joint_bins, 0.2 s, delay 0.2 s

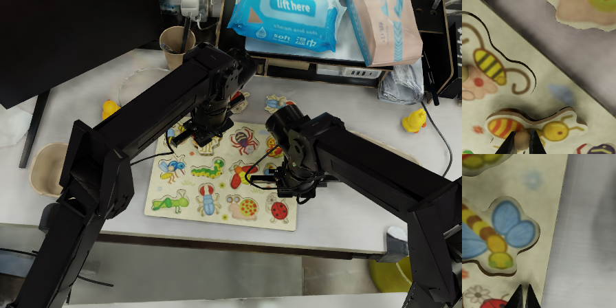R joints 31 106 69 -51 1 30, 283 -130 19, 0 0 -100, 4 -100 0, 0. L joints -35 141 127 -77 -5 -76, 394 43 28, -1 9 -100, 65 -76 -7, 11. Camera -3 -2 850, 40 -1 -91, 3 -100 2

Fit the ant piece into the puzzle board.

127 129 128 128 127 127 0 126 129 129 127 128 126 0
